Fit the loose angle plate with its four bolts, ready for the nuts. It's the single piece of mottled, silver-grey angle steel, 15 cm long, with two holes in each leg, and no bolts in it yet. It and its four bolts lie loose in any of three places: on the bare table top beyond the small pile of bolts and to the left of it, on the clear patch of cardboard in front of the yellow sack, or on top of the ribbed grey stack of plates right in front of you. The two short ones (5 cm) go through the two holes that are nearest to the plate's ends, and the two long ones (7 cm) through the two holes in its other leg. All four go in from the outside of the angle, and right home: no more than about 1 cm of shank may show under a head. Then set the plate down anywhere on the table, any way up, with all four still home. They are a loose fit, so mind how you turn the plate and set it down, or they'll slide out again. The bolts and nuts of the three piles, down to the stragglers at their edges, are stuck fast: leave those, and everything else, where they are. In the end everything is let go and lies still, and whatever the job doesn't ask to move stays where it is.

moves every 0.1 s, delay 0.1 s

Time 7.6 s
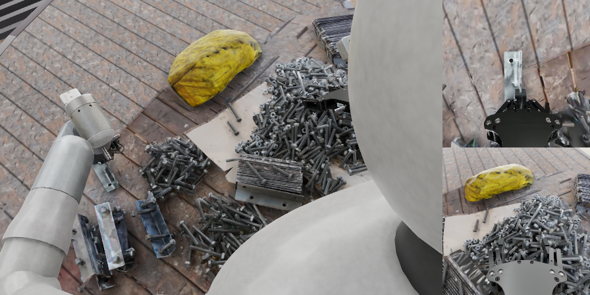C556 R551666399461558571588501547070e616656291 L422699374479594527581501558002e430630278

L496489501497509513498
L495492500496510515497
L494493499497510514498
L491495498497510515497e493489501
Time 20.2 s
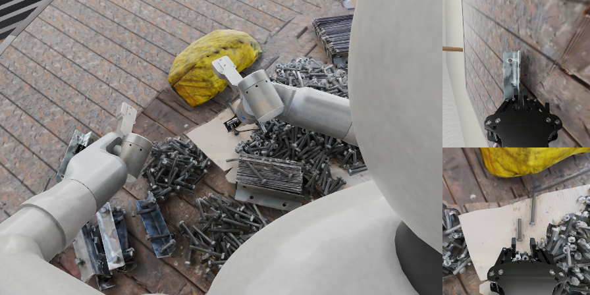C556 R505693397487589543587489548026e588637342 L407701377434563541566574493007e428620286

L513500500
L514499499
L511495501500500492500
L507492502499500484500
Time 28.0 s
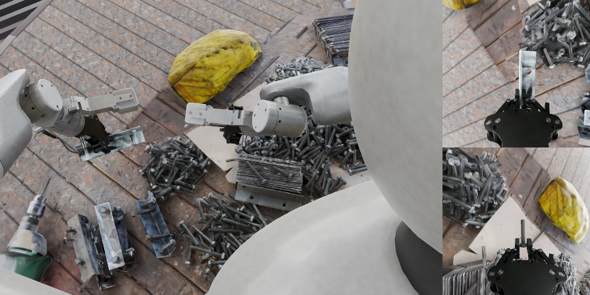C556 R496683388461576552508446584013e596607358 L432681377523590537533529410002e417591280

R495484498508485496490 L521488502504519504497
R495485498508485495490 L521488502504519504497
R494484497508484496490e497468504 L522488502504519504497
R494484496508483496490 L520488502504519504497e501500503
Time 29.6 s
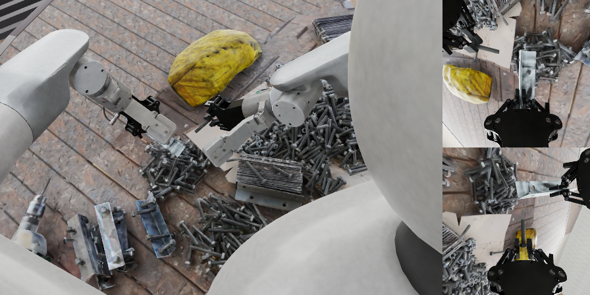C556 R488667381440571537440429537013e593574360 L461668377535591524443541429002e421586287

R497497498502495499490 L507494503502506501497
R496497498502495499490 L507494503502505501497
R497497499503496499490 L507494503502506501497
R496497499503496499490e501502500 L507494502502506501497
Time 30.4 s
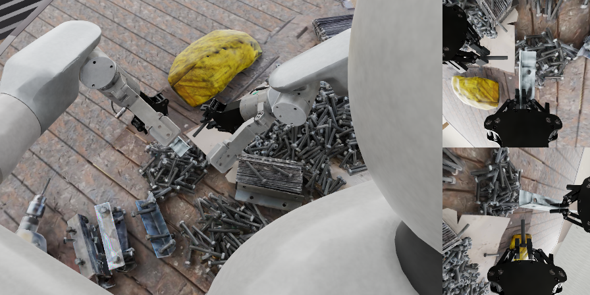C556 R486667378438571533434430526013e592573359 L465666377535591521432540439002e423585290

R499498501 L500498501
R499497501 L500498501
R499497501 L500498502
R500498501 L500498502
L500498502
L500498502
L500498502
L501498501
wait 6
R497496497
R495493494
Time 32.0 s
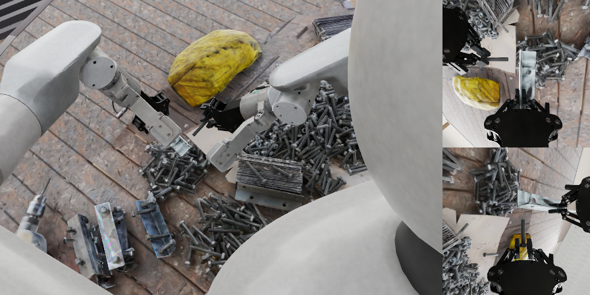C556 R486666379438571534434430526013e592573359 L465666377535591522432541439002e423586289

R493493491501501499490
R493495490
R493496491
R496498495
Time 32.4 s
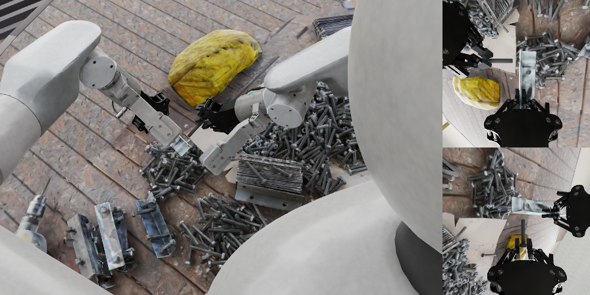C556 R484663376438571535434430526013e590572359 L465666377535591522432541439002e423585289

R496500496
R496502496
R496503496
R496505496
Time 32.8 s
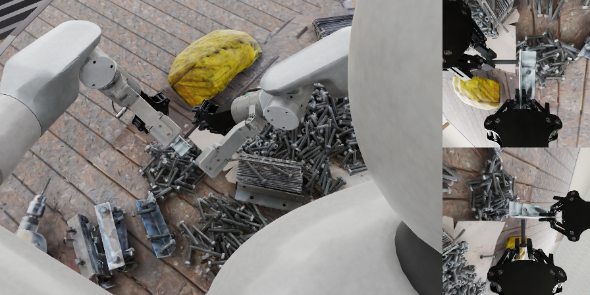C556 R482663374438571535434430526013e589572359 L465666377535591522432541439002e423585289

R496505496
R496504496
R497503497
R498502499
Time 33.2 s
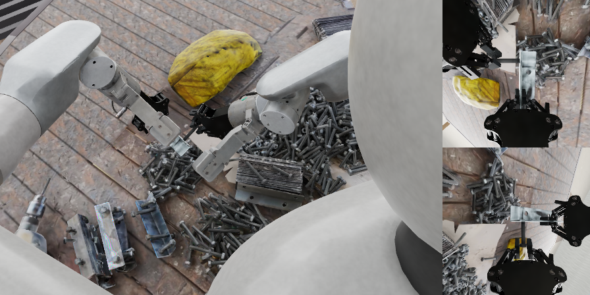C556 R481664373439571535434430526013e587573359 L465666377535591522432541439002e423585289

hold
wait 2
R496503497
R494505494
R493505493
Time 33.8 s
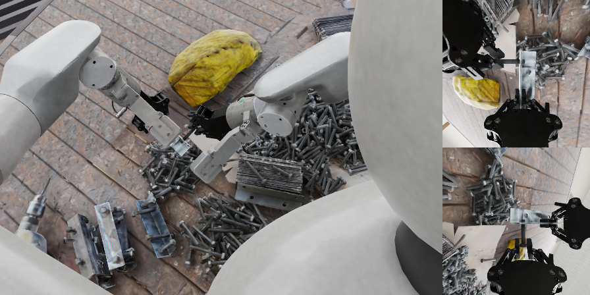C556 R479664372439571535434430526013e586574359 L465666377535591522432541439002e423585289

R496504496
R497503497
R496504497
R495504496
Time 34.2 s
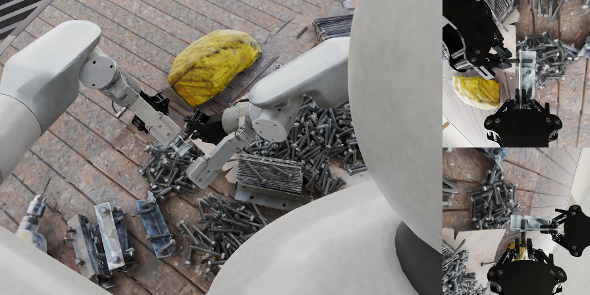C556 R478666370438571535434430526013e583575359 L465666378535591522432541439002e423585289

R495504495
R496504496
R498503498
hold
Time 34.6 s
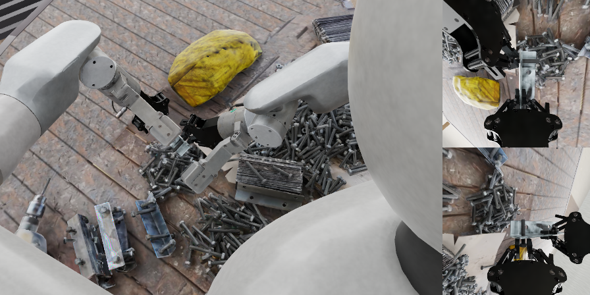C556 R476667369438571535434430526013e581576359 L465666377535591522432541439002e423585289

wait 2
R500500500500500500514
R501500500500500500512
R501500500500500500510
hold
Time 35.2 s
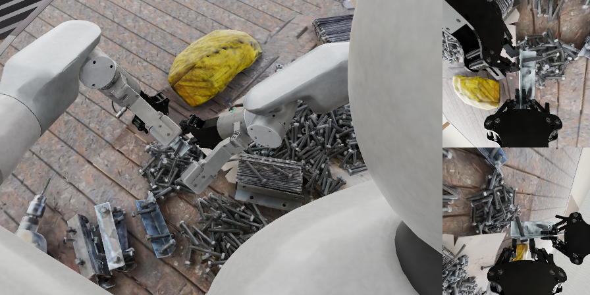C556 R476667369438571535434430526024e581576359 L465666378535591522432541439002e423585289

hold
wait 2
R505496501
R509492501
R512493502496506501500
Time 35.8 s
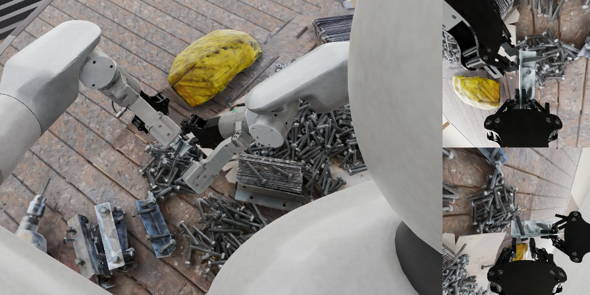C556 R477666369438571535434430526024e583576359 L465666378535591522432541439002e423585289

R514496501492513502500
R517501498490515504500
R520505495489515504500
R523509495489515503500
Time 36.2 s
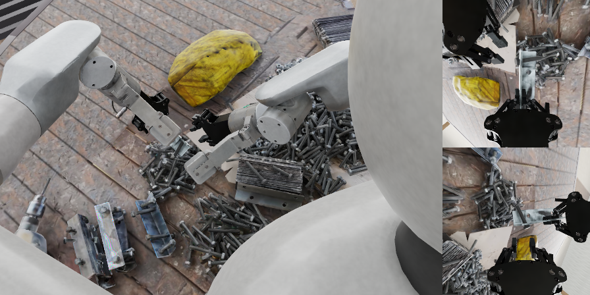C556 R483665369442573537443431544024e589579360 L465666378535591522432541439002e423585289

R522509495490515504500
R522511495489515504500
R522511494489515504500
R522510494489515504500
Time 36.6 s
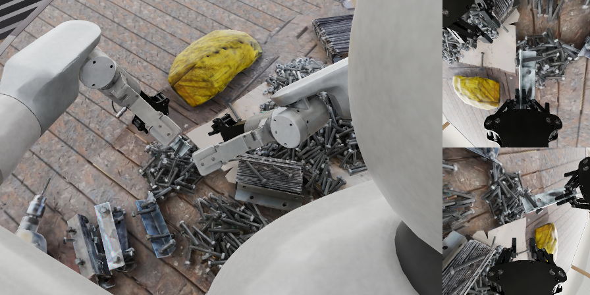C556 R493668368447575539458437565024e598588361 L465666378535591522432541439002e423585289

R522511493489515504500
R522510494489515503500
R523510493489515503500
R522509494489515504500
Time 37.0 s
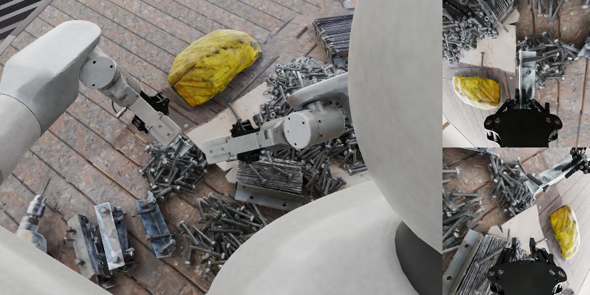C556 R502672367452579539477446581024e607598359 L465666378535591522432541439002e423585289

R523510494489515504500e521513491
R523508494489516504500e519508492
R523506495490515504500
R522506495490515504500
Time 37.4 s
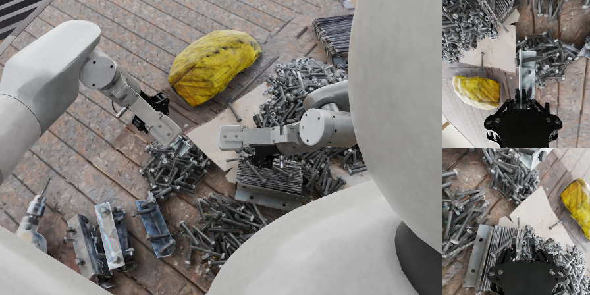C556 R511675365456582537500459591024e616604355 L465666378535591522432541439002e423585289

R523507494490515503500
R523506494489515504500e520501490
R523505494489515504500e520497490
R524503497491516503500
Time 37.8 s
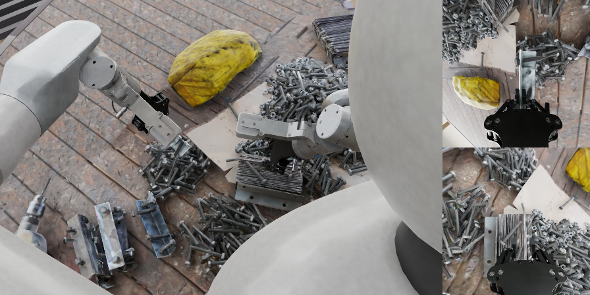C556 R521678362460585533522474594024e624607350 L465666378535591522432541439002e423585289

R523503495491515504500
R514503496494509502500
R513503498495508502500
R512502497494509503500
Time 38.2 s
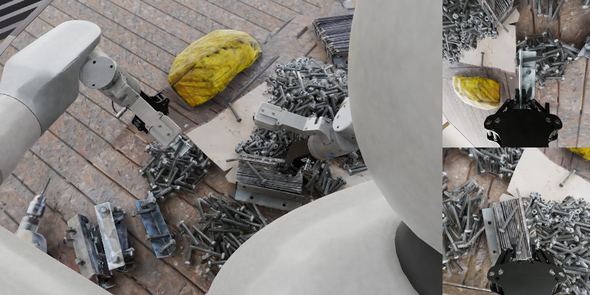C556 R528679361462587530539485591024e631607346 L465666378535591522432541439002e423585289

R515503498494509502500
R508501498496506501500
R506502499497505501500
R504503499497505502500
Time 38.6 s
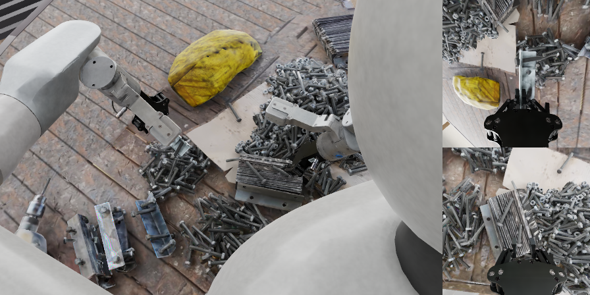C556 R533680360463589528548492587024e635606344 L465666377535591522432541439002e423585289

R506505498496505501500
R506505498496505501500
R506505500497506502500
R506505500497505501500
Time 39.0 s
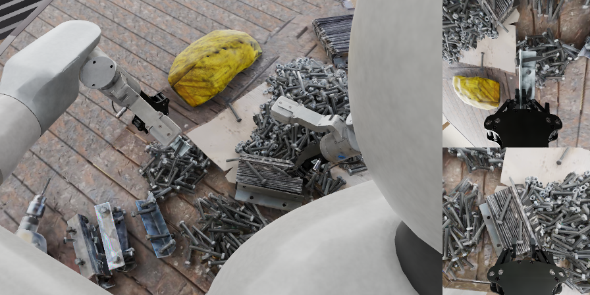C556 R534681359463589526554497584024e636607343 L465666377535591522432541439002e423585289

R503503500498503500500
hold
hold
hold
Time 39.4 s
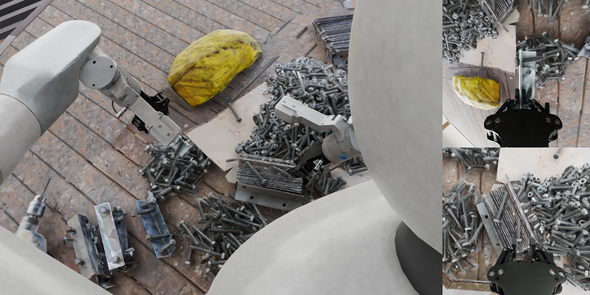C556 R536682359464590526558500582024e637607342 L465666377535591522432541439002e423585289

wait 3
R499503498
R499505497
R499507496500499500500
R499508496
R499508496
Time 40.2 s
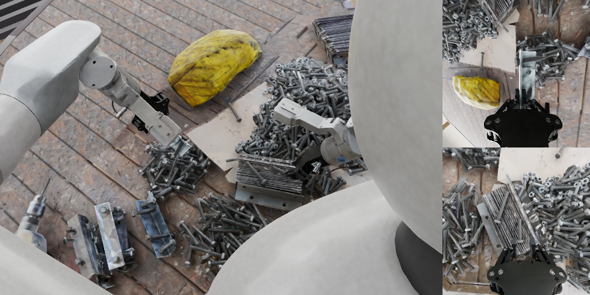C556 R535684359464589526558500582024e637608342 L465666377535591522432541439002e423585289

R499507496
R499507497
R500508499
R500509499
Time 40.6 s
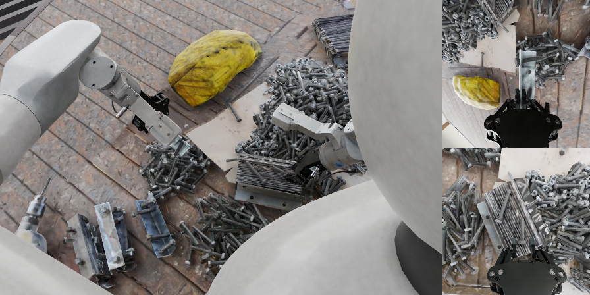C556 R535687358464589526557500582024e636609342 L465666377535591522432541439002e423585289

R501508499
R500507498
R500507499
R500507499
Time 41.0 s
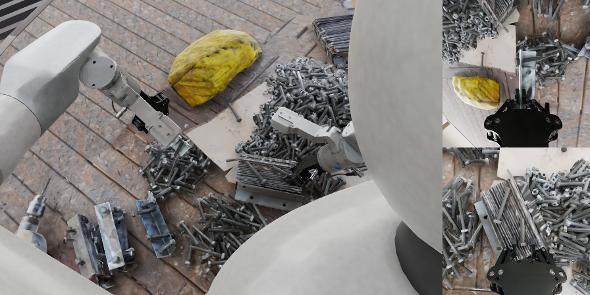C556 R535689358464589526557500582024e636610342 L465666377535591522432541439002e423585289

R501504499
R501502499
R501502499
R501502499
R501502499
R501502499
R501501499
R501501499
R502501498500499500476 L507498501505505503497
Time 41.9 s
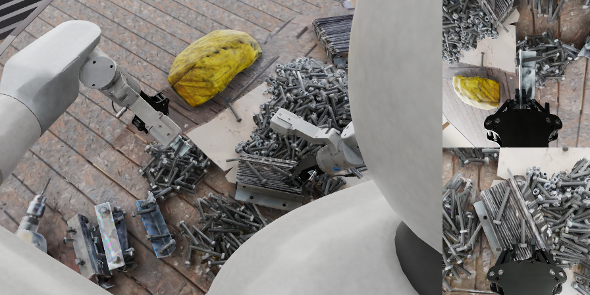C556 R535690358463589526557500582024e635610342 L465666377535591522432541439002e423585289

R502501498500499500476 L514495502510509506497
R502500499500500500486 L522491501512510506497
R501500499500500500487 L527489502513511506497
R501495499500500499487 L530489502513511507497
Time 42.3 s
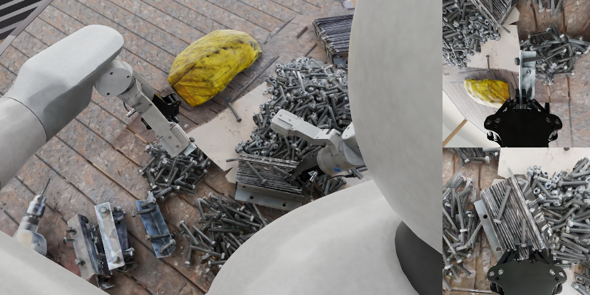C556 R535691357463589526557500582013e636610342 L472665378530590530422542453002e422584288

R501490499500500499487 L530488502512511507497
R498479504499493498490 L531488502512511507497
R495470510498486496490 L531488503513511506497
R490467522500487495490 L528490501511510505497e502503503
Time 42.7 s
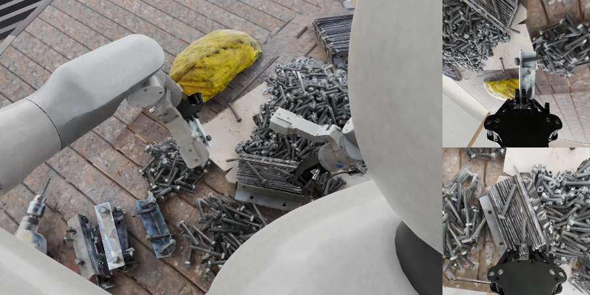C556 R535687356465591520551501586013e635608343 L483661380526587542412539473002e423583289

R485468527501489496490 L523491501509508505497e502504504
R483470525500490497490 L521493501508507504497
R482471526500490497490 L513496500505504502497
R481472526500489497490 L505498500
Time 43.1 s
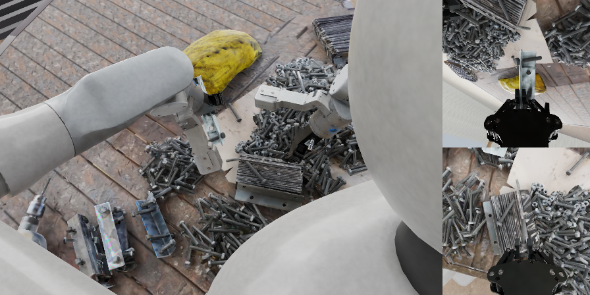C556 R531676364469594512536500593013e628602349 L492658380525583549407535488002e423584290

R481473527500490497490e473471519
R480473526500490496490e470462519
R481472529501490495490
R481474526500490496490
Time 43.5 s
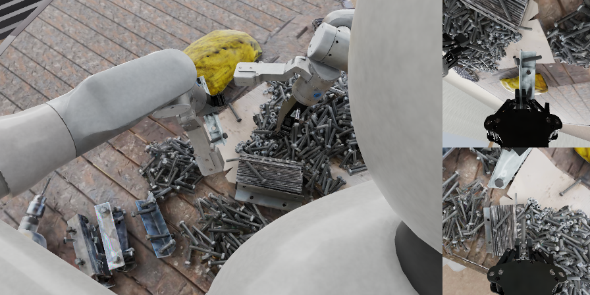C556 R523667373472596505521501598013e617592356 L492658380526583550407535489002e423584290

R480476525500490496490
R479476525500490496490e460453505
R480477523501490496490e460453501
R489483519503494497490
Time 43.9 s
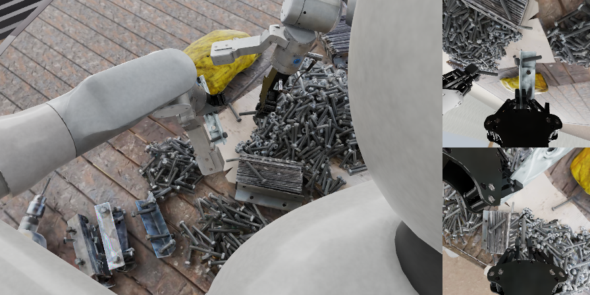C556 R515659381477597498506503600013e603578359 L492658380526583550407535489002e423584290

R489488513501495498490
R488492510500495498490e473480497
R486491510501496498490e473480496
R490492509501496498490
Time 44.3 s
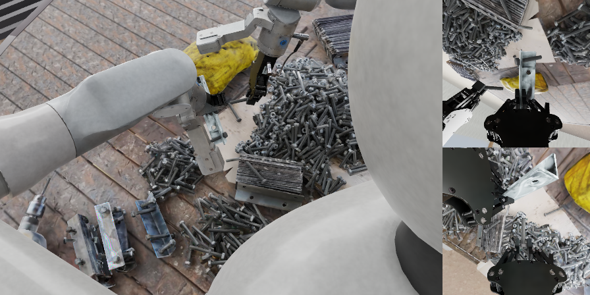C556 R510655386480598497498503600013e593569358 L492657380526583550407535489002e423584290

R492494507501497498490
R494495505500498499490
R494495504500497499490
R495496505
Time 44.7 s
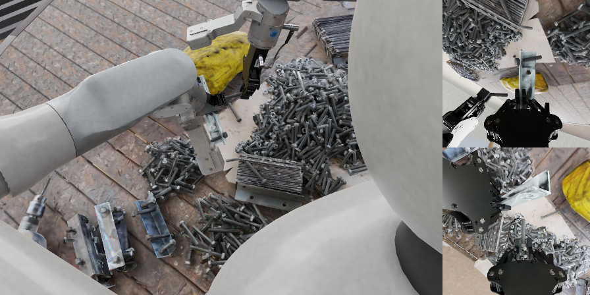C556 R507653388483598496494503600013e586566357 L492657380526583550407535489002e423584290

R494496504501498499490
R494496504e487492496
R496496503500498500490e490492496
R499496503
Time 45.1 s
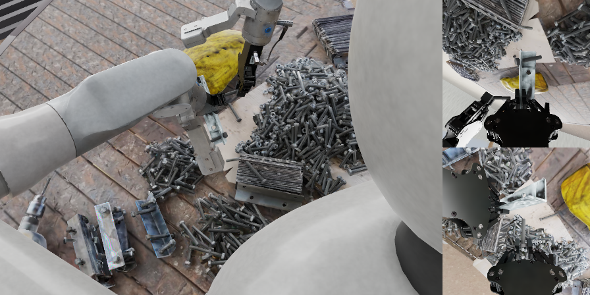C556 R505652389484599495492504600013e582565356 L492657380526583550407535489002e423584290

R500498502
hold
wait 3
R496491500
R493485499
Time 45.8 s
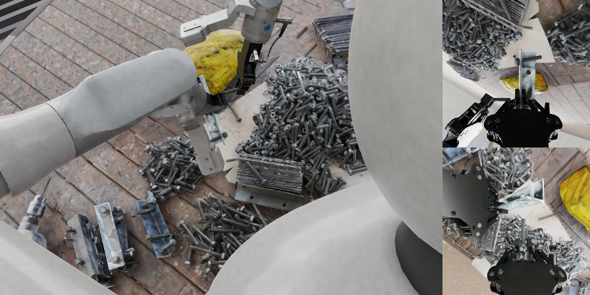C556 R504651390484599495491504599013e580563356 L492657380526583550407535489002e423584290

R490481500501500499490
R489481501
R489482501
R490484501500500499490
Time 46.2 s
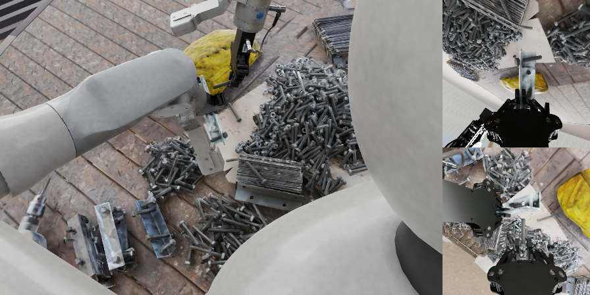C556 R501645389485599495490504599013e577561354 L492657380526583550407535489002e423584290

R492490500
R493495500
R495500500
R496501500
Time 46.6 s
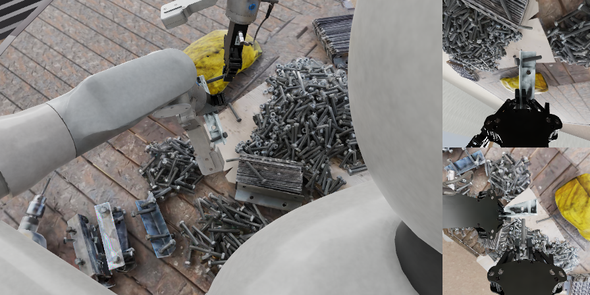C556 R497641389485599495490503599013e573560352 L492657380526583550407535489002e423584290

R495503499
R494504499
R495504499
R497503499
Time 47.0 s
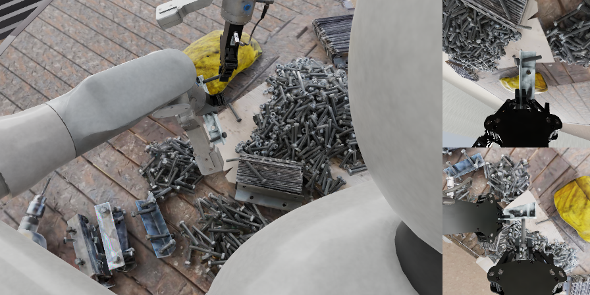C556 R495641389485599495490503599013e571560352 L492658380525583550407535488002e423584290

R498502498 L502500500
R499502498 L503499500
R499502498 L503499500
R499501499 L503499500
R499501499 L503499500
R499502498 L503499500
R499502498 L502499500
R500501498 L502499500
R502501497 L502499500
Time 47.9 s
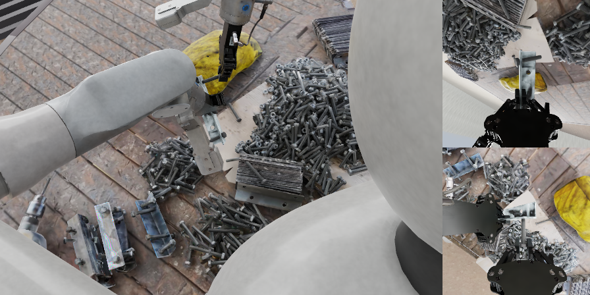C556 R495642390486599496490503599013e570561352 L492658380525583550407535488002e423584290

R502502496 L502499500
R500502496
R498499497 L498501500
R498497497 L498501500
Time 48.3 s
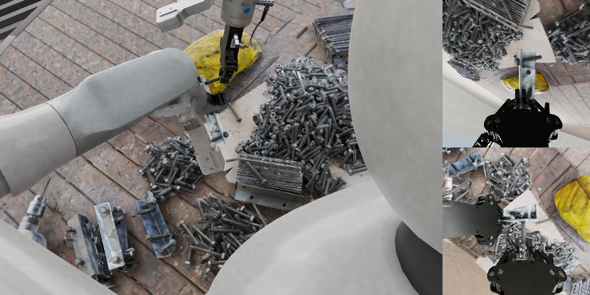C556 R496642389486599496490503599013e571561352 L493657380526583550407536489002e424584291

R498496499 L498501500
R497496500 L498501500
R498499501
R498500502
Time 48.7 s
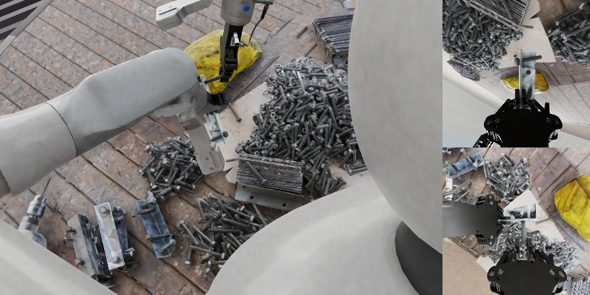C556 R496642389486599495490503599013e571561352 L493657380526583550407536489002e424584291

R500502500
R501503499
R499502498
R496500497
